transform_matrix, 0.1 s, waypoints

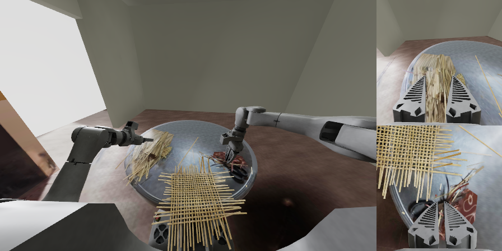R 293 -239 61, 1 10 -100, 98 20 3, 16. L 395 326 150, 79 -16 -59, -20 -98 0, 79. Base. Camera -243 25 592, 89 1 -46, 1 -100 1
right matrix: -0.204 0.979 0.013 0.293 0.975 0.202 0.095 -0.239 0.091 0.032 -0.995 0.061; gripper: 0.016
left matrix: 0.574 -0.201 0.794 0.395 -0.119 -0.980 -0.162 0.326 0.810 -0.002 -0.586 0.150; gripper: 0.079
base: 0.000 0.000 0.000

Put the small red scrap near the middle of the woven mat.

right matrix: -0.263 0.965 0.005 0.287 0.963 0.262 0.062 -0.237 0.058 0.021 -0.998 0.060
left matrix: 0.578 -0.206 0.789 0.395 -0.119 -0.978 -0.168 0.326 0.807 0.003 -0.591 0.150; gripper: 0.080
base: -0.001 0.000 0.000
